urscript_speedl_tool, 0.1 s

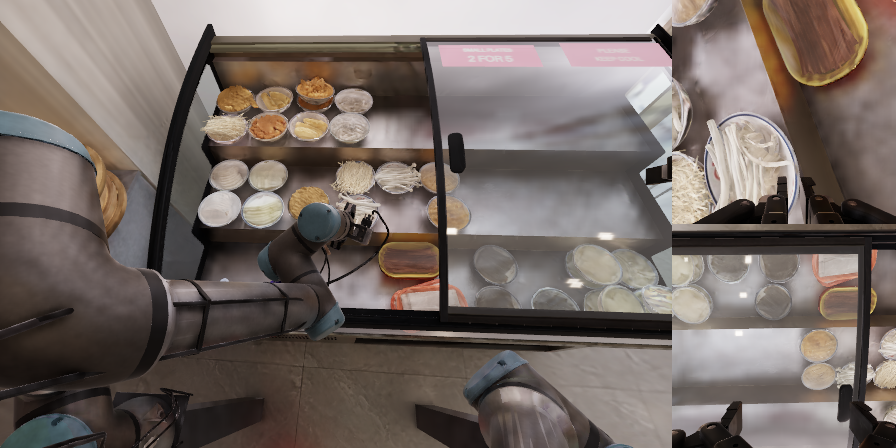R 458 306 240, 0 89 47, -100 -2 4, 88. L 21 727 403, 21 87 44, -37 49 -79, 14. Camera 798, -2 87 50, 100 2 0

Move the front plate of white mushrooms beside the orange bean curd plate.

speedl(in_tool([0.000, 0.000, 0.000, 0.00, 0.00, 0.00]), a=5) # right
rq_move(0) # right
speedl(in_tool([-0.022, 0.015, 0.020, 0.00, 0.00, 0.00]), a=5) # left
rq_move(214) # left
